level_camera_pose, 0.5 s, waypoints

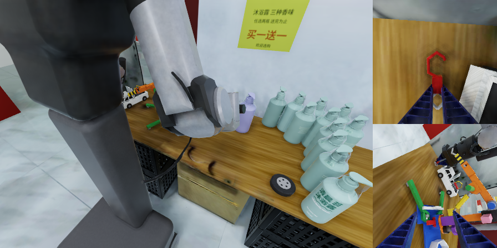R -62 430 608, -80 36 48, -2 -81 58, 59. L -424 560 811, -28 95 14, 42 0 91, 14. Camera 585, 1 64 77, 100 -1 0
R485607402420536548498419558059 L394640453472595514542500591014

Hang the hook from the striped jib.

R485607402420536548498419558060 L405629436523597511518485597000
